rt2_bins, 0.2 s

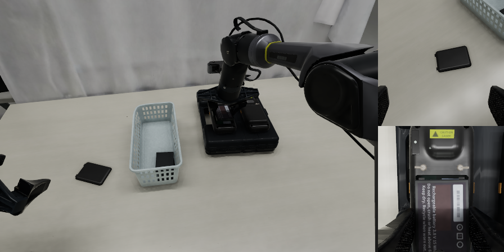R 479 -182 103, 25 0 -97, 0 -100 0, 50. L 252 254 172, 69 -20 -69, -46 -87 -20, 99. Camera -13 -37 516, 72 -6 -69, -9 -100 0

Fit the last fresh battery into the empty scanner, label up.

0 128 128 127 128 128 128 145 128 128 128 128 128 128 0
